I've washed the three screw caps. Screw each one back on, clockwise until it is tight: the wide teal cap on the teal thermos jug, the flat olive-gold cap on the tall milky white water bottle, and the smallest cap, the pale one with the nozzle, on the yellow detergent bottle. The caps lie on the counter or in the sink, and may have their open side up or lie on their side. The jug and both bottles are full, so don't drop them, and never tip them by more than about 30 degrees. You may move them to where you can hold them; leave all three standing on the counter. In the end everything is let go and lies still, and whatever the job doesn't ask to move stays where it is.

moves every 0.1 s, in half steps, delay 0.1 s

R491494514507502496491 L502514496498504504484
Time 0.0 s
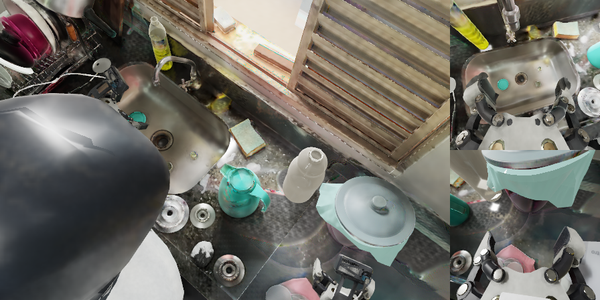C567 R570725266535558574591498459120e495703163 L437723375567559545557499418120e364709278

R482490527513504494491 L505530490498506507484
R456484553527506491486 L511564482495512515473
R440476574537508488491 L516588472492518521482
R422468587543506488491 L517604468490524528472
R418460591545506487495 L520612468489526529481
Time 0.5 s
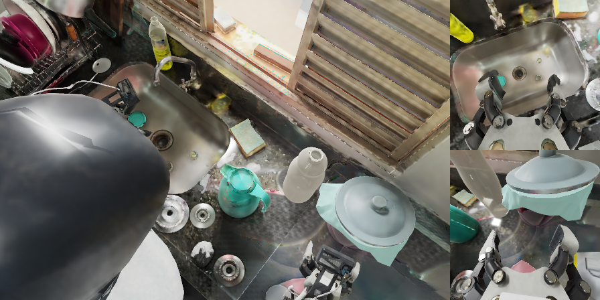C567 R562720278544536582588498453104e484707167 L439737371562569536548502413087e363709280

R423456594540506485500 L523616469487526531476
R427456598536502486500 L524616467489526532485
R443460601527498489500 L524614467489526532491
R454466598522496488500 L524614467489526532500
R472476577515496492500 L518606470489524529500
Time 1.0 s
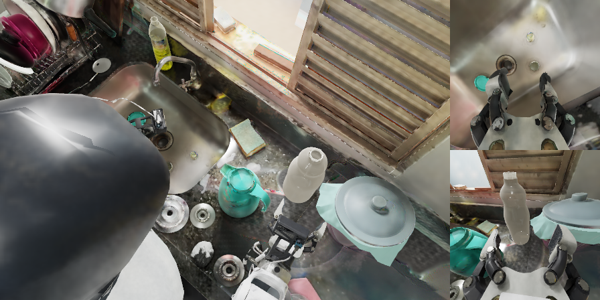C567 R546709302550503587587500450100e473713179 L443766363546588516527504404059e365711291

R482488554507496496500 L514596471489522526500
R494494527 L507570478492516521500
R498498510 L505546485494512514500e508498536
L502520493497506506500e497496527
L499506501
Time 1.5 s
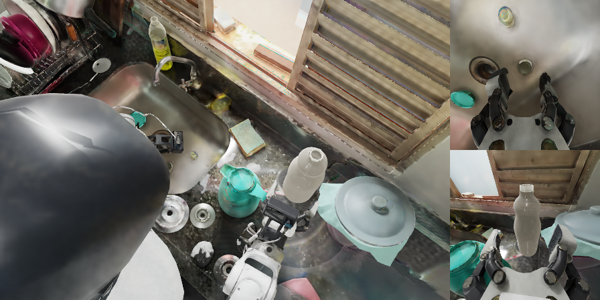C567 R543706311548497588588500452100e475717186 L446785357530595503511500401059e371713300

hold
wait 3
R505502509 L501506501
R511504515 L501512501
R521510532 L503526500
R529516547 L506536500
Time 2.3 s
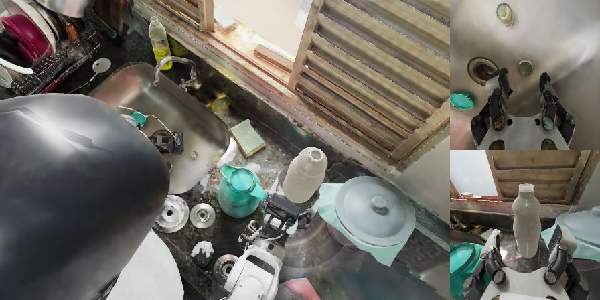C567 R545707313548497588588500452100e477718189 L446787358530595504511500401059e371713301

R531514555 L506538497
R528510555 L507536499
R526504549 L506524497e504498513
R500500500 L500500500
R500500500 L500500500500500500500
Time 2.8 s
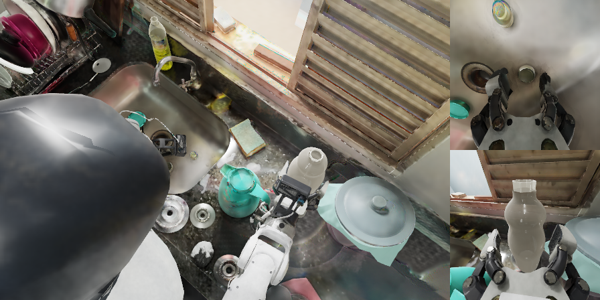C567 R551710324548497588588500452100e483722200 L447792359531595504512501401059e372713303

R503506503 L496498493
R505502506 L496496493
L500496497
hold
hold
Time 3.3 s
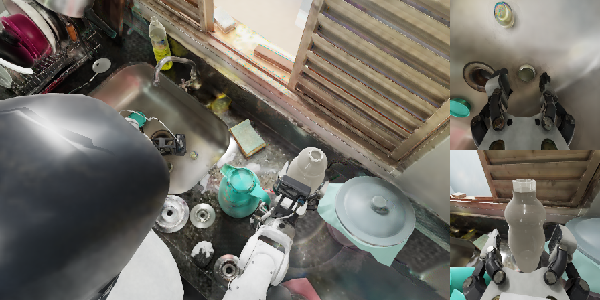C567 R552710324548497588588500452100e483722200 L447791358531595504512500401059e373713302

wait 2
R501500504 L499500499499490501500
R504500507 L499500499499480501500
R504498510 L503500497499476501500
R504498510 L502500496500474503500
R502498511 L503498497499476501500
R502500511 L502498496499476501500
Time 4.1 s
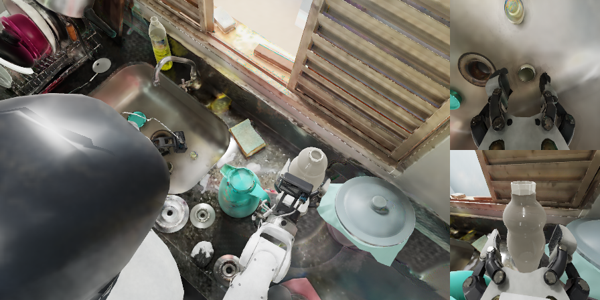C567 R553710326548497588588500452100e484722202 L447791358528596509530500405059e375714298

R502500511 L500500500499472501500
R502500509 L503500497499476501500
R501500510 L501500499498472504500
R501500510 L501498499498466504500
R501500507 L506500497499466501500
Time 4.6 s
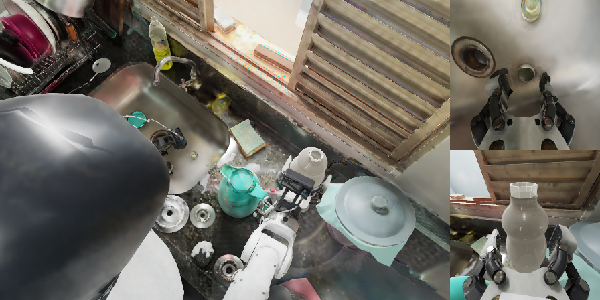C567 R554710328548497588588500452100e485723204 L447791358522597514552500415059e379716293

L504502499499466501500
L500506497499476501500
L501510499500486500500
L499512501500490500500
L500512500500492500500
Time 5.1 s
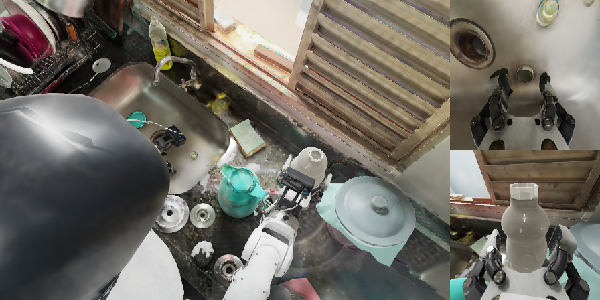C567 R554710329548497588588500452100e485723205 L447793358518597517569500428059e384717289

L500510503500492500500
R500500500500502500460 L501506501500494500460
R500500500500502500460 L503502503500498500460
R496500501500500500460 L503498503501500499460
R496500501500498500460 L500498503501500499465
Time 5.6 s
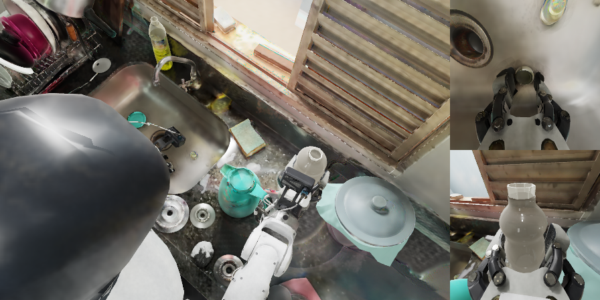C567 R554710329549497587587500451080e485723205 L447794357517597518572500431036e385717288

R497500500500500500460 L500500503500500500466
R499500499501500501460 L499500501500500500466
R500500500500500500460
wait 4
L501488501
L503476503
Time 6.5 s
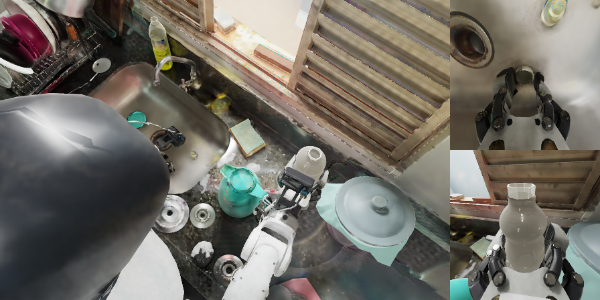C567 R554710329548497587587500452078e485723205 L447794358517597518572500431036e385717288

L514450506499500499490
L522428510497500497490
L550410517496500490490
L570406518492500485490
L586404514491502484490
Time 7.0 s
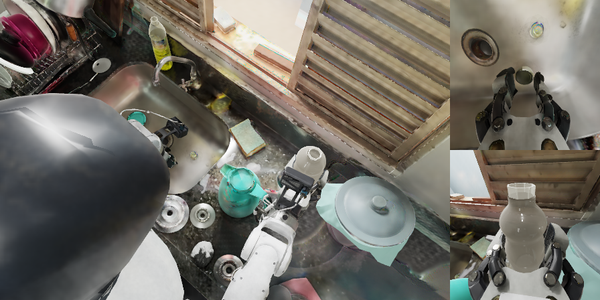C567 R554710329548497587588500452078e485723205 L455777359522597513572493431036e387717294

L593404513491500484490
L594406509494500487490e474476632
L584410510499502490490
L577412508502504496490
L586406500500504494490e513438634
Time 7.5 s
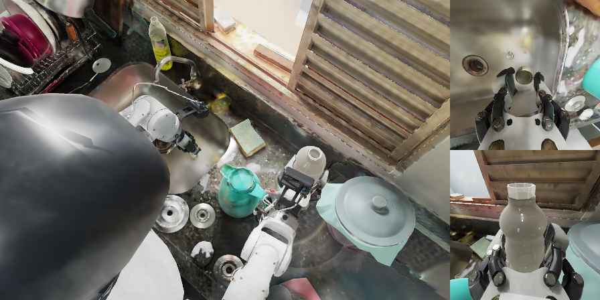C567 R554710329548497587588500452078e485723205 L475756360532594506571480433036e390713315

L585404507503504497490
L589402503503504497490
L588400499
L585400498504504499490
L582398496506504500490
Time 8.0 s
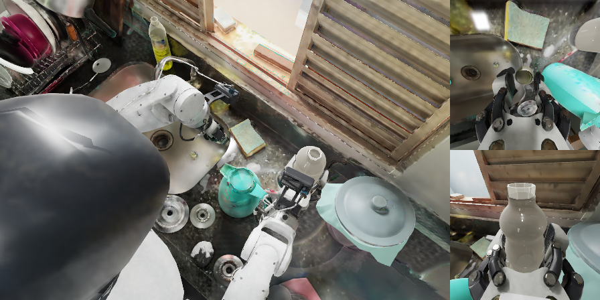C567 R554710329548497587588500452078e485723205 L499730358536593504569477431035e402693343

L584398491
L584396486506504503490
L585398480504504504490
L583398476507504505490
L582400469508504506490
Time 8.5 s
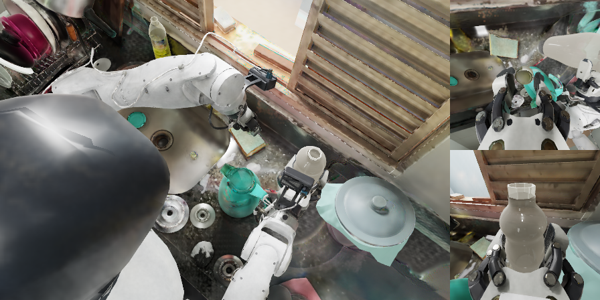C567 R554710329548497587588500452078e485723205 L517709353534594504567479429035e421671353

L580406457508502509490
L579410450509502510490
L575418437512502511490
L573424429515500511490
L565440422515500511490
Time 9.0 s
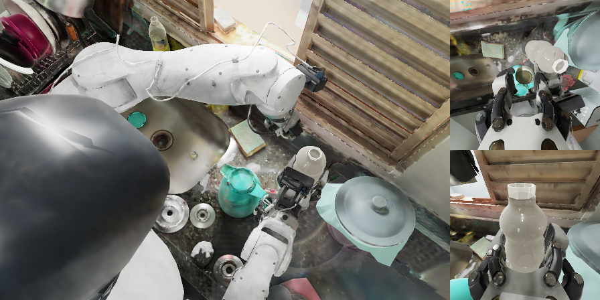C567 R554710329548497587588500452078e485723205 L539686336525596509566490426035e445642342

L556450425515498511490
L538468447511498509490
L526476469510498505490
L512488492506496503490
L503494497
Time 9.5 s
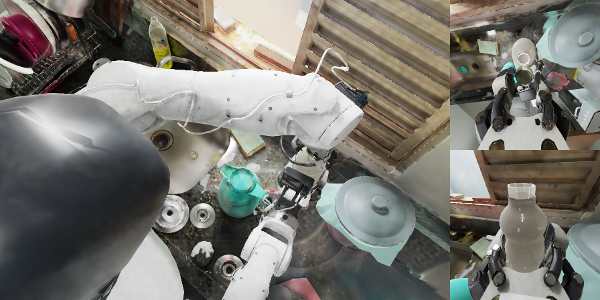C567 R554710329548497587588500452078e485723205 L547679323519597516567499426035e458629324

L500498503
L500498503
L499498501
L503504506
L508510509
L513524515
